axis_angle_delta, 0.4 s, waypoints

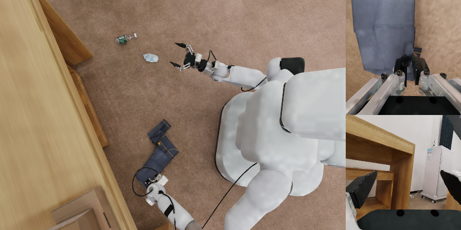R 457 -315 503, 91 -4 42, -9 -99 10, 98. L 462 389 87, 20 4 -98, -81 57 -14, 12. Camera 363 163 1441, 3 -17 -98, -98 -19 0

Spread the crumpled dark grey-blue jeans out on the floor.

left position: 0.2 2.0 -2.0; rotation: -0.75 0.54 0.37 2.6; gripper: 0.0
